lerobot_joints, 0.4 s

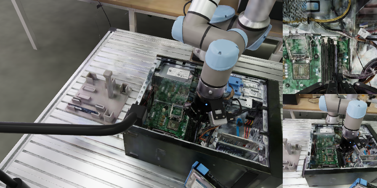R joints 76 -84 129 -141 -88 -14, 466 31 69, 6 0 -100, -3 100 0, 3. Camera 929 -8 721, -61 -23 -76, -35 94 0
{"j1.pos": 76.4, "j2.pos": -83.9, "j3.pos": 128.7, "j4.pos": -140.6, "j5.pos": -88.2, "j6.pos": -14.1, "grip.pos": 4}

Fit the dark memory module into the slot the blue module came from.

{"j1.pos": 76.1, "j2.pos": -83.7, "j3.pos": 128.9, "j4.pos": -141.0, "j5.pos": -88.1, "j6.pos": -14.4, "grip.pos": 0}
